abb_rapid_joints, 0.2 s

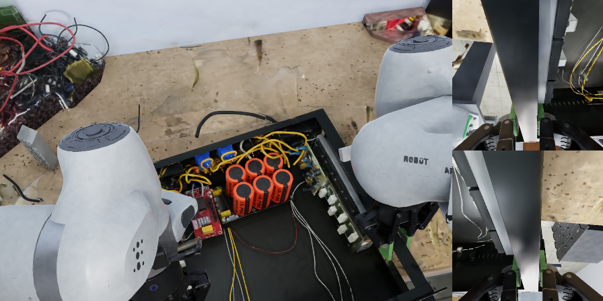R joints -4 2 13 -141 0 117 1, 343 -272 109, -44 -6 -90, 15 -99 -1, 25. L joints -7 0 -23 -143 -19 121 -26, 288 91 117, -42 -7 -90, 16 -99 0, 25. Camera 204 30 771, 48 -9 -87, -19 -98 0
T_ROB_R: MoveAbsJ [-3.8,2.2,13.2,-141.4,0.0,116.9,1.2], vmax, fine, tool0;
T_ROB_R: g_MoveTo 25.0;
T_ROB_L: MoveAbsJ [-7.5,0.2,-23.2,-143.1,-19.4,121.4,-25.7], vmax, fine, tool0;
T_ROB_L: g_MoveTo 24.8;

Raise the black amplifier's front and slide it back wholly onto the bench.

T_ROB_R: MoveAbsJ [-3.8,1.8,13.2,-141.4,-0.5,117.6,1.0], vmax, fine, tool0;
T_ROB_R: g_MoveTo 0.0;
T_ROB_L: MoveAbsJ [-7.5,-0.3,-23.3,-143.5,-19.6,121.8,-26.0], vmax, fine, tool0;
T_ROB_L: g_MoveTo 0.0;
